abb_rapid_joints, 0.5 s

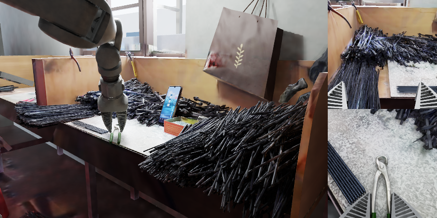R joints -5 -51 -60 -110 62 -62 0, 526 -69 23, 32 38 -87, 78 -63 0, 32. L joints 129 -3 -8 -163 -6 17 -6, 329 259 191, 92 0 -40, 1 -100 2, 119. Camera -34 -857 314, 71 67 -22, 69 -72 0
T_ROB_R: MoveAbsJ [-5.4,-51.0,-59.8,-110.2,62.3,-62.2,-0.5], vmax, fine, tool0;
T_ROB_R: g_MoveTo 32.2;
T_ROB_L: MoveAbsJ [128.8,-3.1,-8.1,-162.8,-6.3,17.4,-5.5], vmax, fine, tool0;
T_ROB_L: g_MoveTo 118.8;

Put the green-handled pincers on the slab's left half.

T_ROB_R: MoveAbsJ [-3.5,-51.1,-59.9,-110.9,62.5,-63.5,0.9], vmax, fine, tool0;
T_ROB_R: g_MoveTo 18.8;
T_ROB_L: g_MoveTo 118.7;
